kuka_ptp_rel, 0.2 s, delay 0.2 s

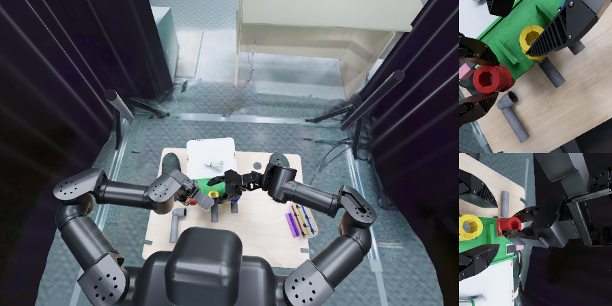R joints -78 -53 94 -119 -56 18 32, 344 41 251, -12 84 -54, 99 14 0, 60. L joints -91 49 -104 -141 -5 59 -76, 332 123 205, 5 0 -100, -83 55 -4, 44. Camera 58 -46 1233, 44 1 -90, 5 -100 1

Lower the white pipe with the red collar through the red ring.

R: GRIP(60.3)
L: PTP_REL {A1 0.29, A2 0.06, A3 -0.28, A4 0.18, A5 -0.21, A6 -0.19, A7 0.35}
L: GRIP(0.0)
